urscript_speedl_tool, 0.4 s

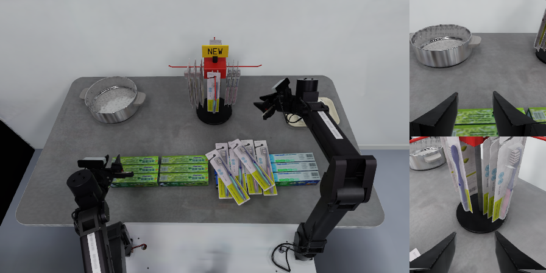R 188 689 618, -68 46 57, 67 8 74, 37. L -317 710 397, 2 35 94, 100 0 -2, 33. Camera 918, -2 83 56, 100 2 0

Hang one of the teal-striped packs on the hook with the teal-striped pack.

speedl(in_tool([-0.058, -0.103, -0.006, -0.13, -0.33, 0.07]), a=5) # right
rq_move(150) # right
speedl(in_tool([0.000, 0.000, 0.000, 0.00, 0.00, 0.00]), a=5) # left
rq_move(161) # left
